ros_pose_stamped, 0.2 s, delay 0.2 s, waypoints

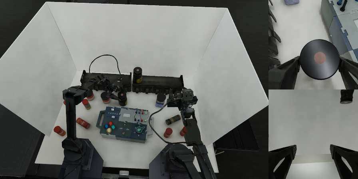R 301 -262 389, 97 14 -18, -15 99 -3, 67. L 407 77 112, -24 -66 -71, -94 34 -1, 66. Camera -161 -48 1096, 54 3 -84, 5 -100 0
right_pose: {position: {x: 0.3010, y: -0.2623, z: 0.3890}, orientation: {x: -0.066, y: 0.764, z: 0.035, w: 0.641}}
right_gripper: {position: 0.0666}
left_pose: {position: {x: 0.4074, y: 0.0774, z: 0.1120}, orientation: {x: 0.530, y: -0.757, z: 0.221, w: 0.310}}
left_gripper: {position: 0.0664}

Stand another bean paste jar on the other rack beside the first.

right_pose: {position: {x: 0.3013, y: -0.2626, z: 0.3897}, orientation: {x: -0.065, y: 0.764, z: 0.036, w: 0.641}}
left_pose: {position: {x: 0.4057, y: 0.0713, z: 0.1140}, orientation: {x: 0.528, y: -0.760, z: 0.218, w: 0.311}}
left_gripper: {position: 0.0266}
